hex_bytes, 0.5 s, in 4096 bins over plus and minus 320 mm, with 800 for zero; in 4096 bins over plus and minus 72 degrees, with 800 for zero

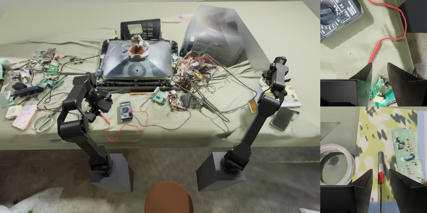R 714 823 655, 55 83 8, 13 2 -99, 24. L -318 784 457, 5 100 -6, -37 -4 -93, 22. Camera 874, 0 84 54, 100 0 0

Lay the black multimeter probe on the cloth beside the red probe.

83F81A7617FE8117FF69B800800800800800800BDB
